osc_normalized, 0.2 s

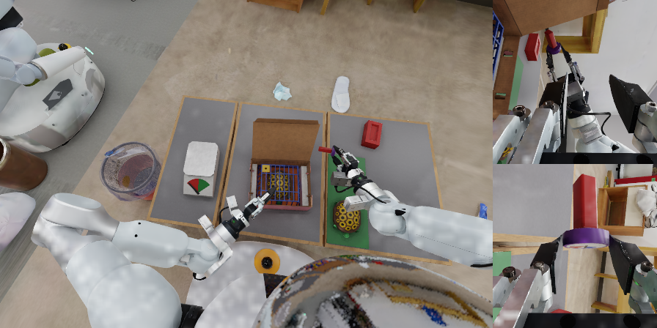R 526 -201 388, 84 39 -38, 39 7 92, 38. L 325 16 453, 76 -65 1, 0 1 100, 37. Camera 129 67 1183, 36 6 -93, 14 -99 -1

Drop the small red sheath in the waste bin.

[-0.121, 0.069, 0.094, -0.007, -0.185, 0.010, 0.48, 0.002, 0.000, -0.001, 0.000, -0.001, 0.000, 0.27]
